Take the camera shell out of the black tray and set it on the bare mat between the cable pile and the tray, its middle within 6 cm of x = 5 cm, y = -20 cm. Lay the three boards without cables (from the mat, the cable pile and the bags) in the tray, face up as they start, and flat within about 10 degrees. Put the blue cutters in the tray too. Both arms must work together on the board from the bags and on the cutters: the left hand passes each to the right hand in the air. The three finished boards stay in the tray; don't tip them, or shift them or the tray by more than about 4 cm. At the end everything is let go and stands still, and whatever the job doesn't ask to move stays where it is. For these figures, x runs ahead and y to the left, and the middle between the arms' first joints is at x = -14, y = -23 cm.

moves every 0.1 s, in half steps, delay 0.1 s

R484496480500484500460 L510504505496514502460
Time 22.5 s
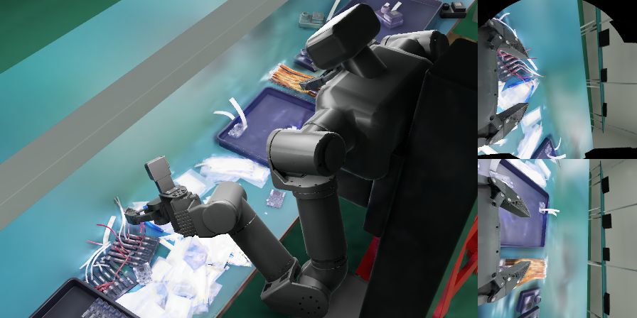C545 R547783622425557532542503591108e640770541 L441784495451558565580500560108e540772424

R468490461502466500460 L519510510494530503460
R463490452502460500460 L521516508490536503460
R465494452502460500467 L522520504490534503468
R465492452502460500484e531474553 L521516506490536503484
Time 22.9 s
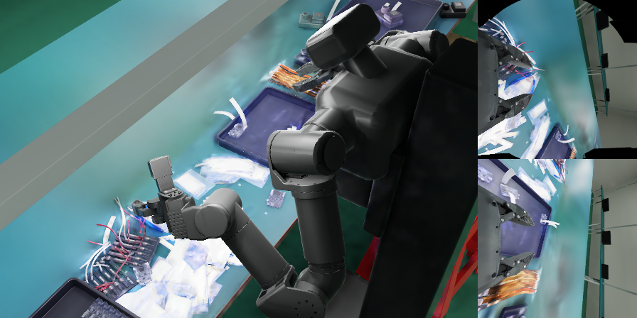C545 R541781614419556515520502598068e644768546 L445785497464560572591504542068e537769418

R465494452502460498492e526474559 L522518504490536503492e469466451
R465496448502460498500 L520516506489534505500
R463494446502460500500 L522518504490534503500
R463496444502460498500 L523518508490536503500
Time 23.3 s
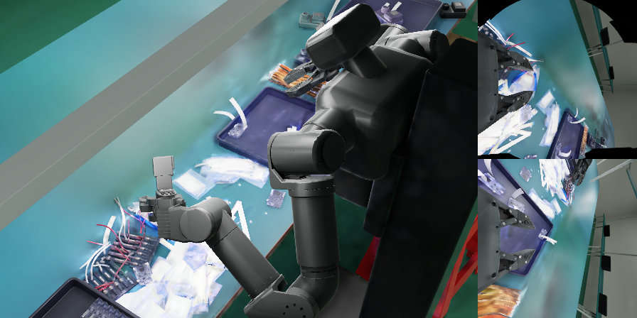C545 R534779603418556492491501600057e648763557 L450788499481563575598509517057e531763409

R462498442502460498500 L523516508490536503500
R462500438504462498500 L523516510492536503500
R466504436504464496500 L521516510492536503500
R468508435502466496500 L521516510492536503500
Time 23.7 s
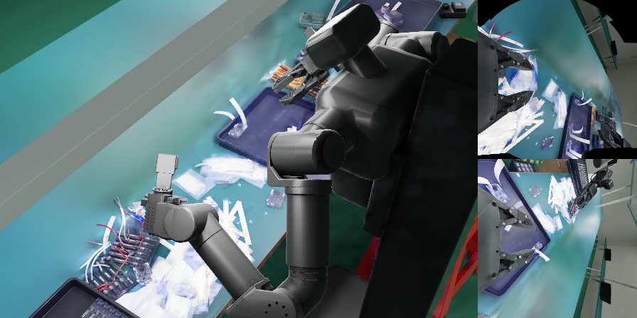C545 R526779591424558471465500594056e647760569 L455791501499568574599512491057e523758404

R468508435502466496500 L521514510492536503500
R471512433504468496500 L521514510492536503500
R473512433504470496500 L521514510489536505500
R475516433505472494500 L521514510489536505500
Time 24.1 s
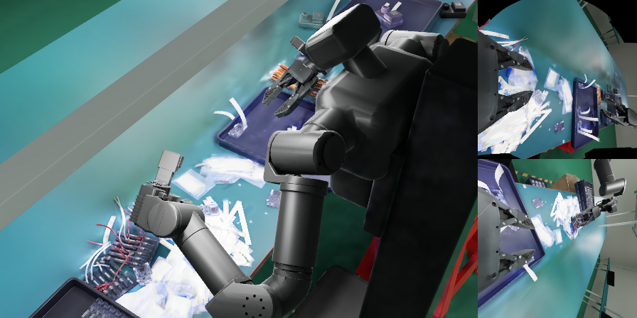C545 R521781577434560456444500583056e642758579 L460793503516572567593513465057e513754403

R474516435505472494500 L521512510492536503500
R478516434505472494500 L521512510492536503500
R480516434507472495500 L519512510491536505500
R485520432509474495500 L519512512491536505500
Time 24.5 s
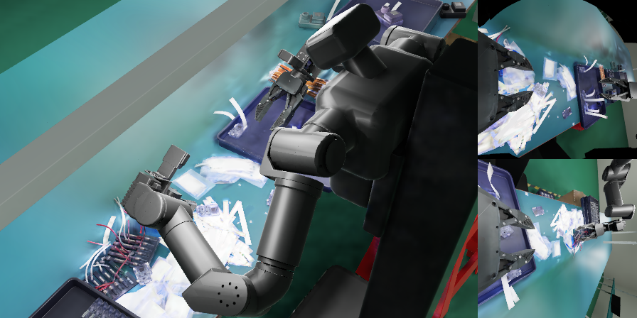C545 R516785564446564446429500571056e634757586 L465796505530577557580512441057e502749404

R489522433509474495500 L519512512492536503500
R499524432509474493500 L519512512492536503500
R503526434511476493500 L519512512491536505500
R509528433513478493500 L519512512491536505500
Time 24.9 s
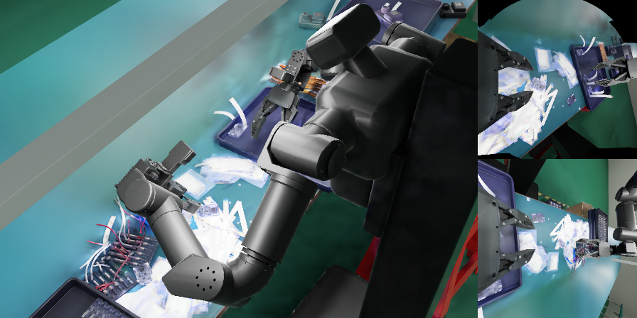C545 R515790551459570442418499557056e625757591 L470798507541580543562510422057e493747409

R515528433515478493500 L519510512491536505500
R521530434515478491500 L519510514491536505500e456492540
R523530434515478491500 L521510516494536503500e456490542
R522528440515480493500 L515510510494534503500
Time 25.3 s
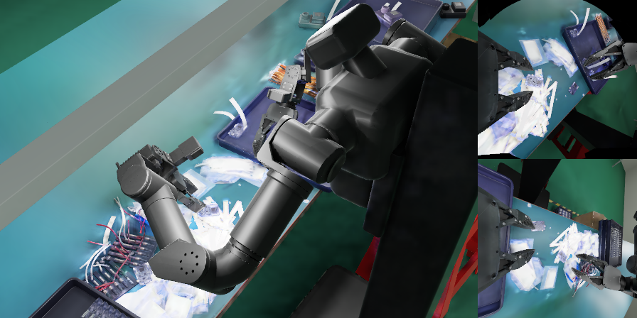C545 R519796539471578444411499545056e617757593 L474801509548584526539506408057e485747417

R519522448513484495500 L513508509494528503500
R514518459508488497500 L511506511496522504500e473490529
R509510475504492498500 L505504509498512502500e475476514
R506508480504494498500 L500504500496510502500
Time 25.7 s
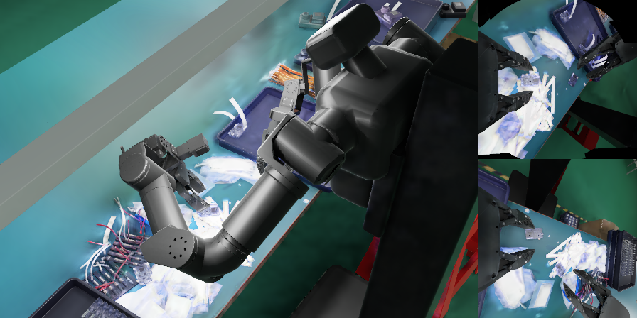C545 R522801530479583448407499536056e610758594 L477803511550585514522503402057e480747424

R506508482504494496500 L504504500496512502500
R508508479504492496500 L506504505498512502500
R504508484504494498500 L505502507500510502500e481480510
R503506486 L504502504500506500500e477472506
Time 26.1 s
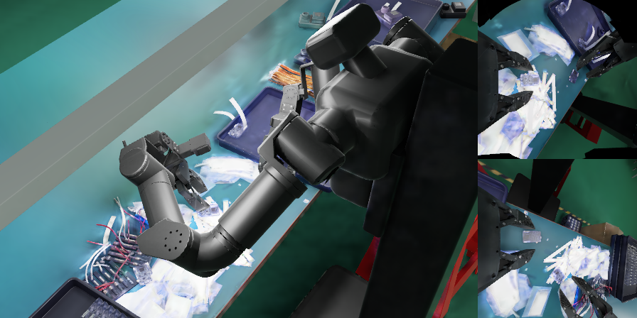C545 R523802526483585450405500532056e607758594 L478803512550586508514502401057e478746427

R503506490504498500500 L498502498498506502500
R503506490504496498500 L500502500498506502500
R503504488 L502502502498506502500
R501504490502498500500 L504502502498506500500e485484509
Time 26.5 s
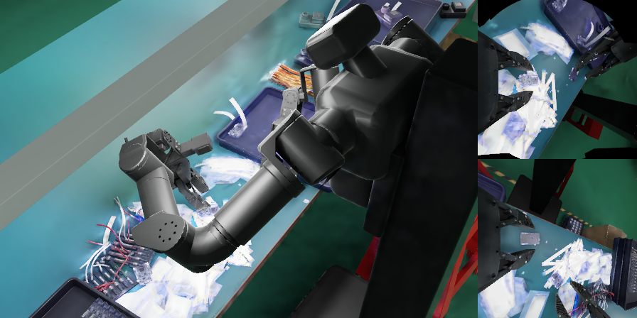C545 R524804524485586451404501530056e605758594 L479804512550587505510500400057e475743428

R500504496 Le485482505
L494500497
hold
hold
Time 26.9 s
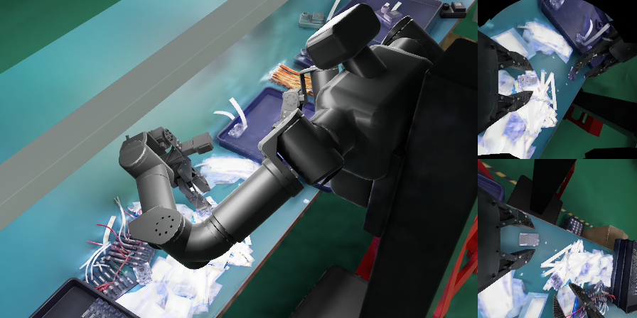C545 R525804523486586452404501529056e604758594 L479804512550587504508500400057e474741429

hold
hold
R502514500 L502518500500498500500
R504528498 L502530500500494502500
R508534499 L504532498500494500500
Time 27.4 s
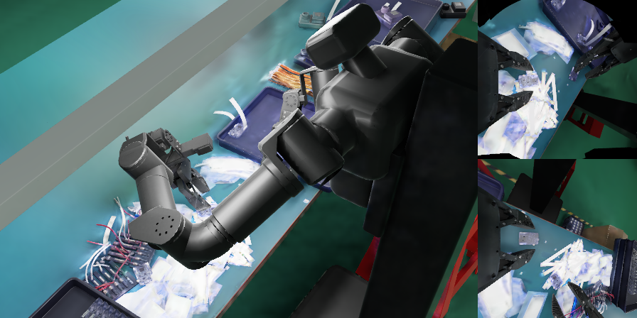C545 R524806523485586452404499529056e604758593 L479806512549587505509500400057e474741429

R506522499 L504520498
R506518501 L502516498e494490497
R504518500 L504516500500496500500e494488497
R506520501 L500516496
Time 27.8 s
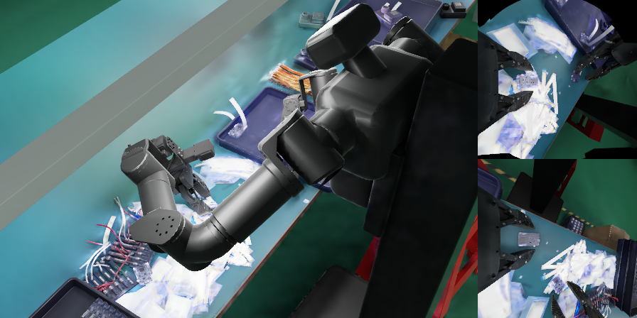C545 R525810523485586452404499529056e606759593 L480810512550587506511500401057e474741428

R506516501 L500514498
R506516501500502498500 L502514498
R504516498 L504514500500498500500
R504516498 L506514503
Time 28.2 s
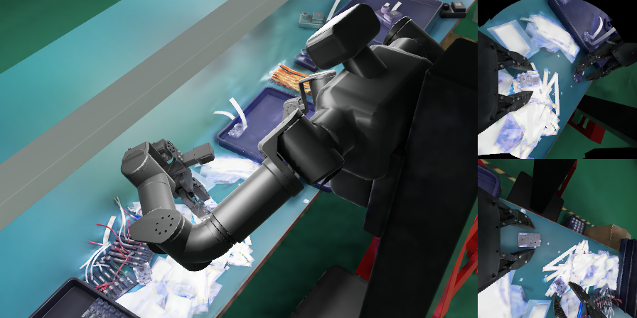C545 R525813523485586452404500530056e608760592 L479813512549587507513500401057e474741428

R504510498 L504510500500498500500
R504504498 L504504500
hold
hold
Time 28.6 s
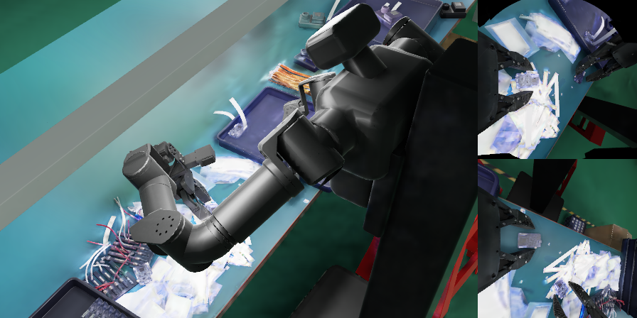C545 R525814523485586452405500530056e608760592 L480814512549587507514500401057e474741428

hold
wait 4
R500502500500500500471 L500500500500500500471
R500504500500500500471 L500500500500500500471
R500504500500500500477 L500500500500500500478
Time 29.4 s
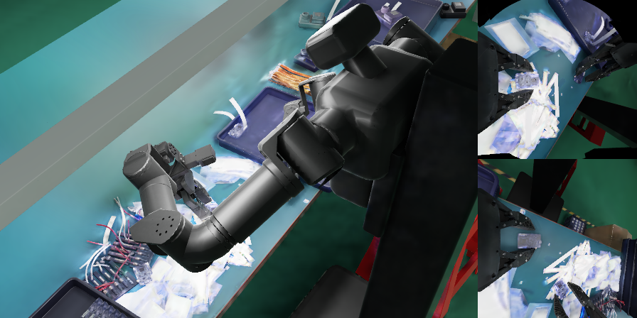C545 R526814522485586452405500530045e608760592 L480814512549587507514500401046e474741428

R500504502502500500488 L500502504500498500488
R500504502502500500488 L500502504500498500488
R500504502500500498488 L500502504502500500488
R500504502 L500502504
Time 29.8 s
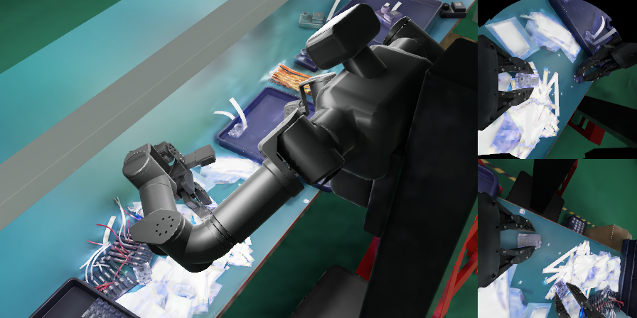C545 R526814522485586452404500529040e608760592 L480814511549587507514500401040e474741428

R500504504
R500504502
R500504502
R493476509492502503490 L497478506
R486448515483502504490 L497454506
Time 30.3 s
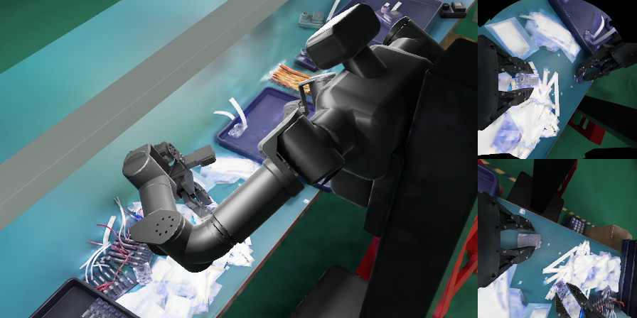C545 R526814522485586451404500529040e609760592 L480813511549587507514500401040e474741427

R477436530483502506490 L497438512500498500490
R474438536483502506490 L498438518
R471452549487504507490 L509448533502496500490
R468466561491504505490 L516458544502494500490
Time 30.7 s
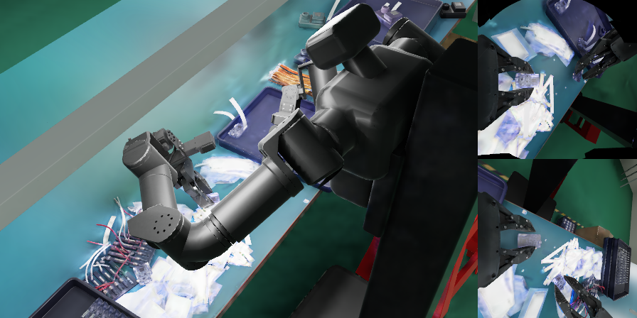C545 R522802527482579441404501529040e612758594 L481803514549587507516499401040e473739428

R469480567 L525474553502494500490
R469490571 L528484557502494500490e489504533
R469494573500504500490 L530492557502494500490e488504535
R469494573 L531494555500494500490
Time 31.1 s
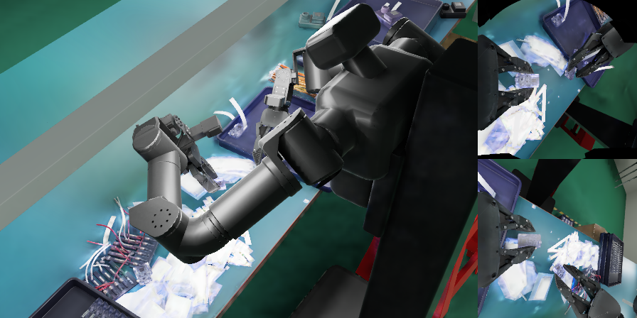C545 R517799539481577439405500530040e613755596 L485799524549587510522500402040e471740432

R471494573 L533494556500492500490
R471494573502504500490 L533494556502492500490
R479494574 L533494556502494500490
R485494573 L532494558502494498490
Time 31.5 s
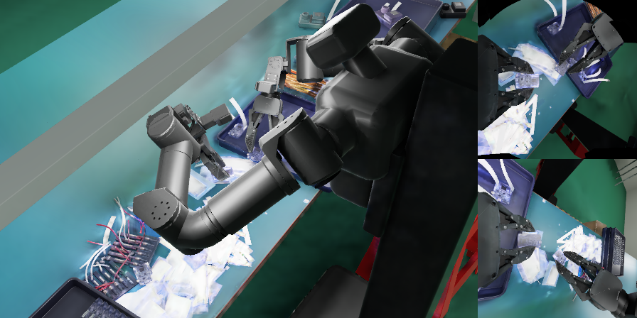C545 R512798553480577439405501532040e612752599 L491799534548587513528499404040e471743440

R492496576504504500490 L532494558502492498490
R498498576504504498490 L531496555500492500490
R511498575504504498490 L533496556500494500490e499506550
R517500576506504499490 L532494558502494500490e499504550
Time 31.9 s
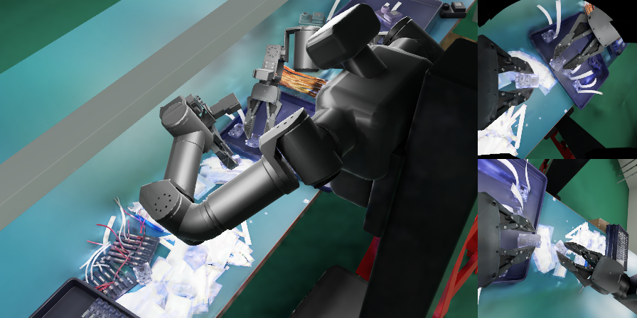C545 R512798567480578441406501534040e612749601 L497798545547587516534499406040e472746449

R523500571506502499490 L529494555500492500490
R527502567506502499490 L531494555500492500490
R529502567506504499490 L531496555502492500490
R531504567506504497490 L531496555502492500490
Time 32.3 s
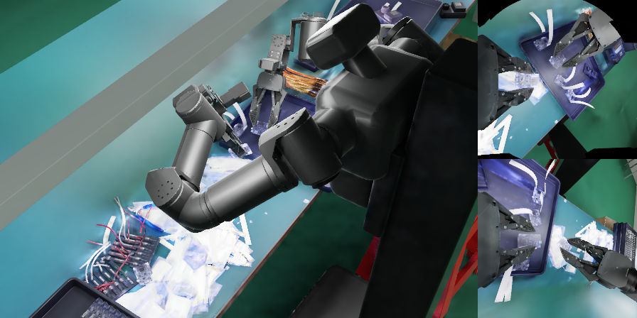C545 R516798581480581445406500535040e617745604 L503798556546587519539500408040e472748459

R531504567506502497490 L531496555500492500490
R529502567506502497490 L530494557500492500490
R529504569506502499490 L531498555500494500490
R529504569506502499490 L531504555500494500490
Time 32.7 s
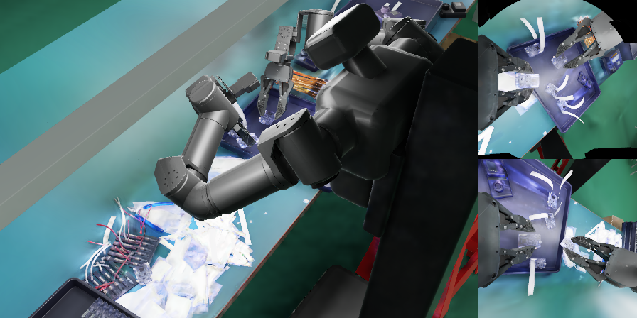C545 R522799594481584449407500536040e620742605 L509798566545587522545500411040e475750469

R529514567504504496490 L529518549500494500490
R528520565504504498490e507480509 L526528545500494500490
R523528555e501486508 L519538530
R518530544502500498490 L514540518
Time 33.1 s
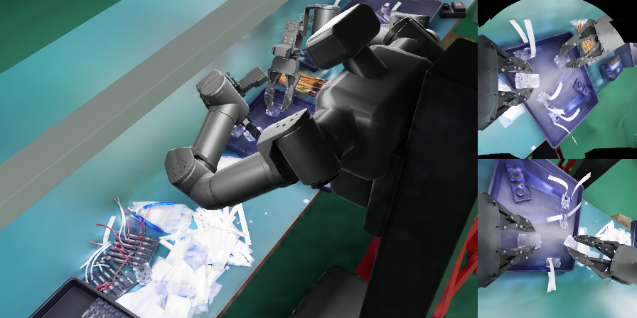C545 R528803607481586452407500537040e622739606 L513802576543587525549500413040e479751477

R511528531 L511536511
R504516519 L507520509
R501514512 L506516505
R499516510 L504518504
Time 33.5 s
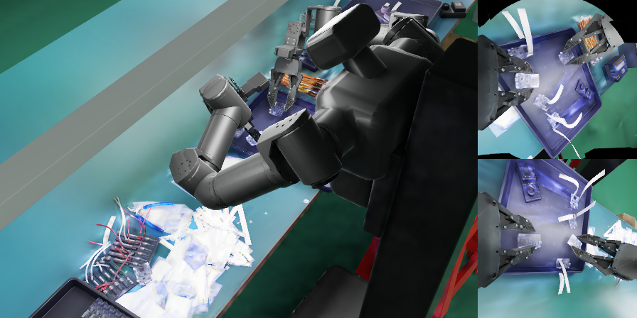C545 R531807613482586453407501537040e622739606 L515807578543587524549500413040e482753479

R501518510 L506520505
R499514508 L506514505
R499512508 L506510505
R497510506 L506510505
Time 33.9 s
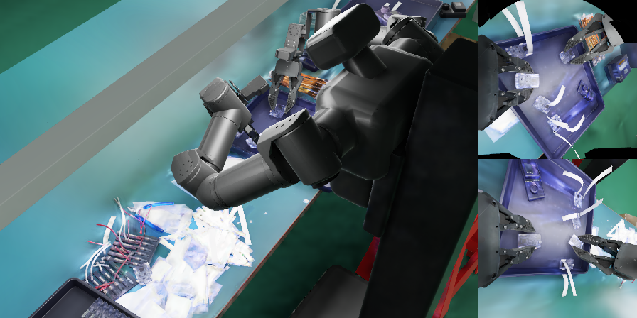C545 R531811614482586453407501537040e620740606 L515811578543587524549500413040e483754479

R499510506e498494504 L506510505
R499510506e498494504 L504510502
R501506508 L504508502
R497502506 L504506502
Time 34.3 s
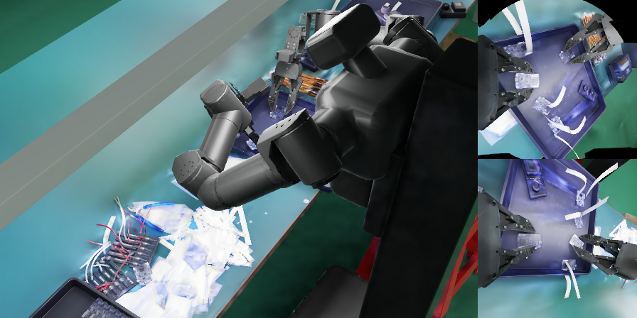C545 R532813615482586453407501537040e619740606 L515813579543587524549500413040e483755480

L504502502
L504500502e494494501
L504498502e494492501
hold
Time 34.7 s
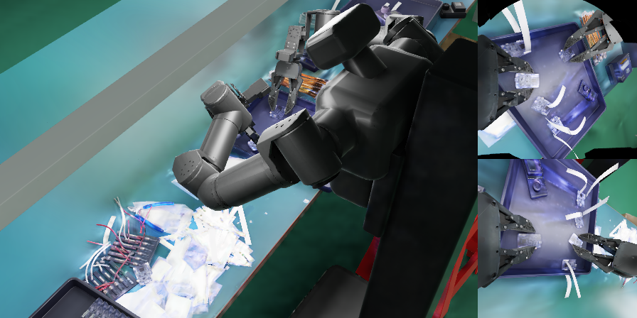C545 R531813616482586453407501537040e619740606 L516813579544586524549500413040e483755480

hold
hold
hold
R500500500502502500540 L500500500500498500517
R500500500502502500540 L500500500500498500517
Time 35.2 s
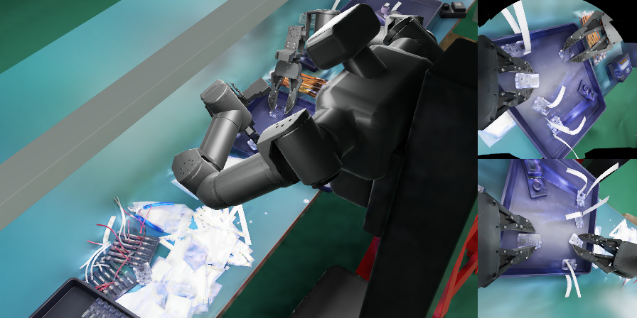C545 R531813616481586453407500537043e619740606 L516813579544587524549500413041e483754480

R502488498500500500540 L497472494500500500514
R502476496500498500540 L489446487500500500506
R502468496500498500531 L482430482502498500500
R500466498500500500521 L478432478504494500500
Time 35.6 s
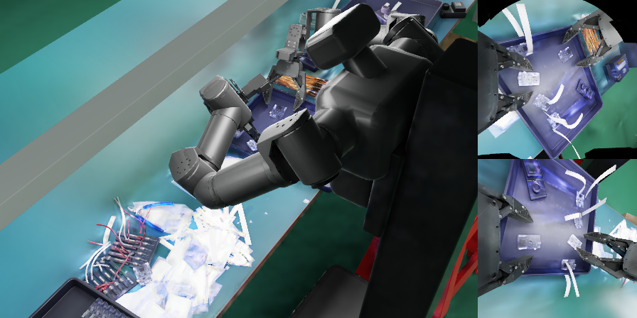C545 R532811615482587453407501537092e620739607 L515807577544587524550499413055e481752478

R502466498502500502509 L471448465504488500500
R504466496 L468460455504484498500
R509470493 L465478444502478498500
R511474489500498500500 L464490440502474498500
